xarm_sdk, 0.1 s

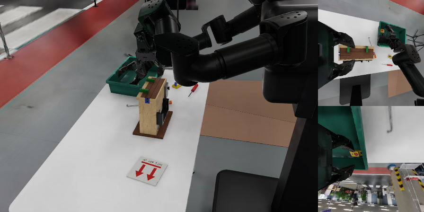R 721 -267 62, 77 1 -64, 64 0 77, 54. L 470 11 264, 1 -38 -93, -100 -3 0, 49. Camera 152 1109 837, 21 -82 -54, -97 -25 0
right.set_servo_cartesian([720.5, -267.4, 61.9, 129.9, 0.0, 90.4])
right.set_gripper_position(501)
left.set_servo_cartesian([469.9, 11.4, 263.8, -180.0, -22.3, -88.5])
left.set_gripper_position(449)

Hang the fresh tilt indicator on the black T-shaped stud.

right.set_servo_cartesian([721.0, -268.4, 63.8, 129.8, -0.1, 90.3])
right.set_gripper_position(504)
left.set_servo_cartesian([469.7, 11.3, 263.7, -180.0, -22.3, -88.5])
left.set_gripper_position(460)
